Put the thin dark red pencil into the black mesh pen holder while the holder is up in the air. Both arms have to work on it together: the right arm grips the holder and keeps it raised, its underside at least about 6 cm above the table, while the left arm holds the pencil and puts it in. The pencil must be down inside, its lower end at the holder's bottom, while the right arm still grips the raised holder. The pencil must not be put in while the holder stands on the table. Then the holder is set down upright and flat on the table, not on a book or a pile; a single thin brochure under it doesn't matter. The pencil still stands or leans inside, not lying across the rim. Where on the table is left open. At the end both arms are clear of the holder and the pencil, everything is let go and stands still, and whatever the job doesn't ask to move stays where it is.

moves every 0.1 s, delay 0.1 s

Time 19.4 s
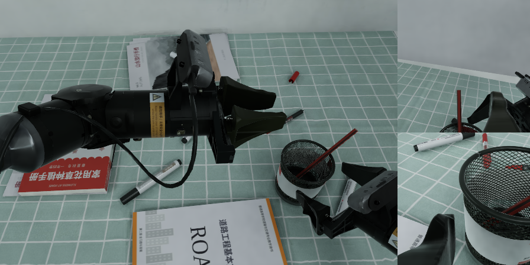C552 R549618316452537580586501551099 L522573316599511512513490401033

R512487478497499499500 L499490500
R510490481496500498500 L499490500
R510487484497500498500 L499490500
R511483486497501498500 L498489500
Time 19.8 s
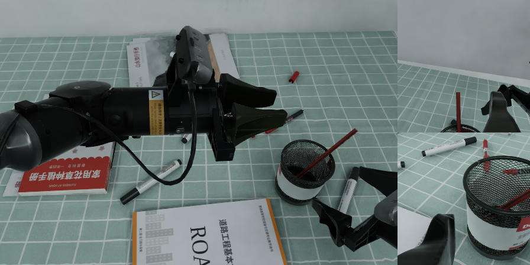C552 R552611310451536580586501552099 L522571316599511511512490401033

R509482488497501498500 L498489501
R508480493498501497500 L498489501
R508480497499502498500 L499490501
R509482499499502498500 L499490500
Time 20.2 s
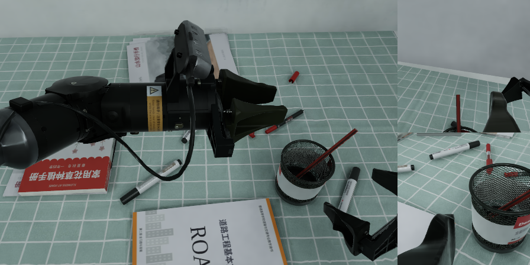C552 R553605306450538578585503553099 L522569316599511511512490401033

R508488501500503498500 L499492500
R506488502 L499492500
R505488502 L499492500
R505486503 L499492501
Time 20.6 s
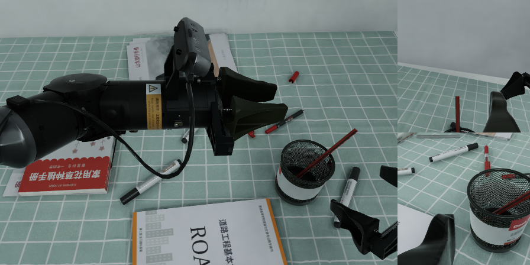C552 R554602305451539578585503553099 L522569316599511511512490401033

R505486503 L499492501
R505486503 L499493501
R505486503 L499493501
R505488503 L499493500
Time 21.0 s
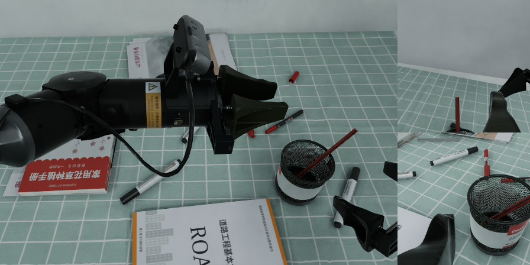C552 R554599305451539578585503553099 L522568316599511511512490401033

R505491503 L499493501
R505494503501502498500 L499495501
R505494504502502498500 L499498501
R505494504502502498500
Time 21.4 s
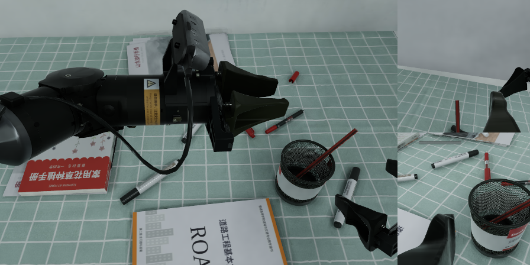C552 R554597305450538578585502553099 L521566316599510511512491401033

R505495503
R504497502
R503499502
hold
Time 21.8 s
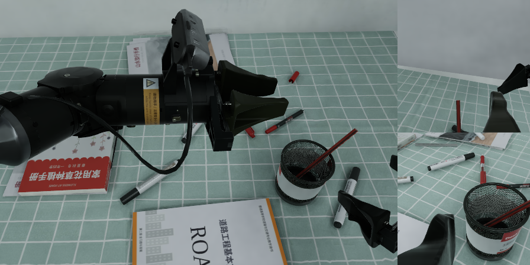C552 R555596306452538579585500552099 L521566316599510512513491401033

hold
hold
hold
hold
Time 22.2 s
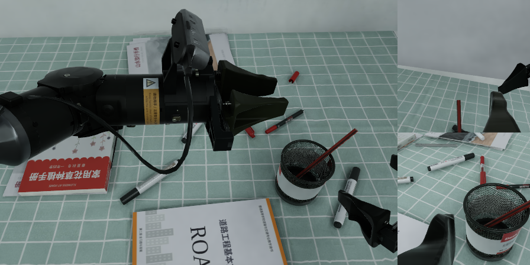C552 R555596306452538579585500552099 L521566316599510512513491401033

hold
hold
hold
hold
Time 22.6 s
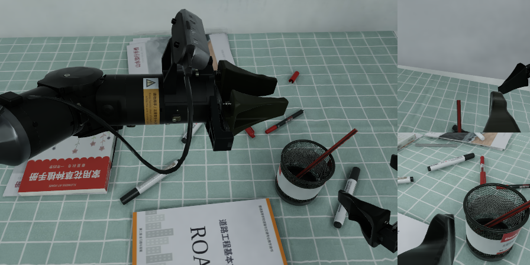C552 R555596306452538579585500552099 L521566316599510512513491401033

hold
hold
hold
hold
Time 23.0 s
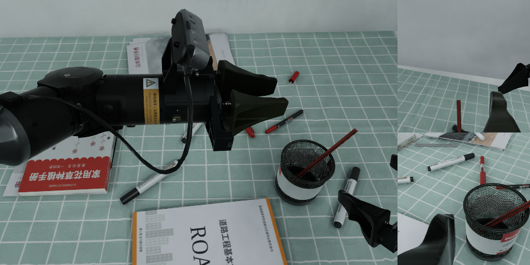C552 R555596306452538579585500552099 L521566316599510512513491401033

done
